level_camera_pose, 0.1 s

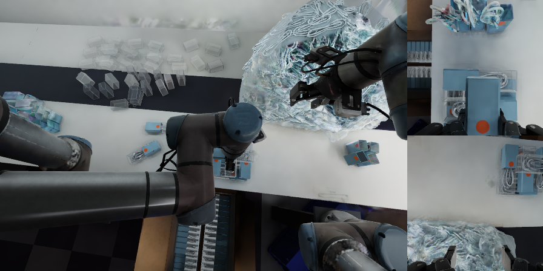R 275 498 261, -12 98 13, -98 -14 11, 62. L 58 629 133, 0 100 0, 12 0 99, 42. Camera 754, -5 95 31, 100 6 0
R569624315488598513402486511062 L514657283500600500512500599042

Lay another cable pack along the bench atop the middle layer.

R569624315487598513402486511063 L514663283500600500512501599029
